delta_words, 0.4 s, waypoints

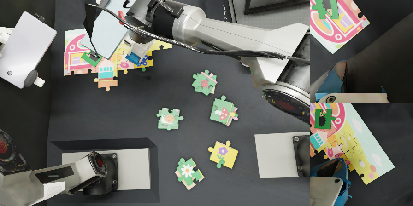R -154 670 284, -30 93 19, 54 0 84, 0. L -434 629 296, -6 97 24, -60 15 -78, 55. Camera 703, -16 96 21, 99 16 0

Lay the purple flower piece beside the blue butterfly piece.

R left 3 up 18 away 1 tipaway 1 tipleft 1 L right 0 close 1
